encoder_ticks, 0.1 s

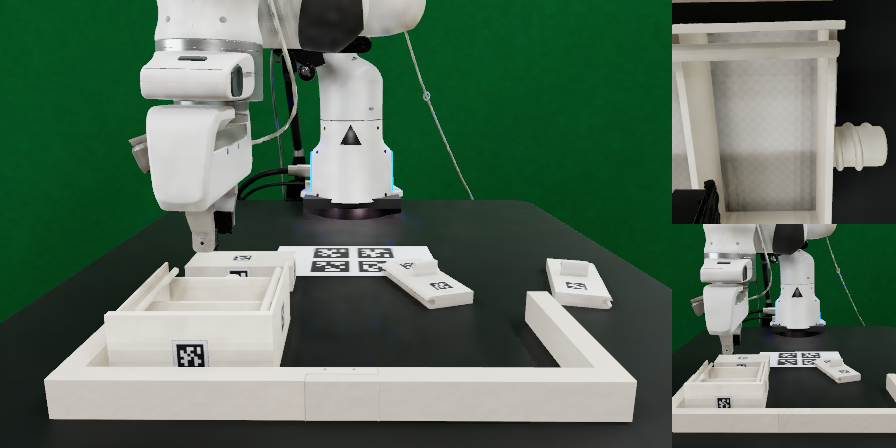R joints -25 23 10 -131 -13 154 -49, 516 -126 97, -1 -2 -100, -100 1 1, 57. Camera 999 -6 214, -97 -2 -23, -2 100 0
1764,2315,2166,563,1898,3805,1488,57

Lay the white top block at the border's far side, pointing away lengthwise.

1719,2244,2183,429,1918,3869,1446,71
